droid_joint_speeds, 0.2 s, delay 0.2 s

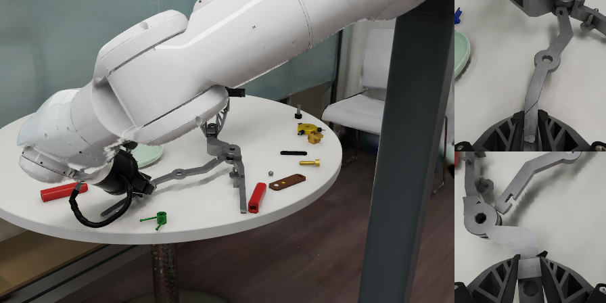R joints -16 -63 0 -75 6 15 76, 435 -40 77, -14 22 -97, 87 49 -1, 23. L joints 41 -40 -14 -63 -35 -19 -58, 436 169 29, 5 -79 -61, -99 2 -11, 12. Camera -180 770 465, 53 -75 -39, -82 -58 0

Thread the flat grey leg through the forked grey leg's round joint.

[0.00, 0.00, 0.00, 0.00, 0.00, 0.00, 0.00, 1.00, 0.01, 0.01, 0.00, -0.02, 0.00, 0.01, 0.01, 1.00]
